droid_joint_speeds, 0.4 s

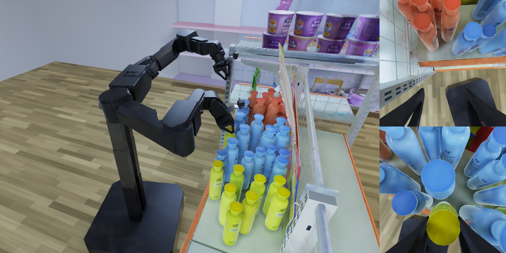R joints -97 38 93 -119 -99 -69 55, 581 -134 205, 52 11 -85, 21 -98 0, 39. L joints 117 -56 -99 115 104 41 -69, 560 238 300, 46 -14 -88, -29 -96 0, 55. Torso joints 40. Base. Camera 501 -960 770, -10 82 -56, 99 12 0

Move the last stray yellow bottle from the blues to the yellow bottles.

[-0.03, 0.18, -0.02, -0.26, -0.03, -0.13, 0.00, 1.00, 0.00, 0.00, 0.00, 0.00, 0.00, 0.00, 0.00, 0.44, 0.000, 0.000, 0.000, 0.003]
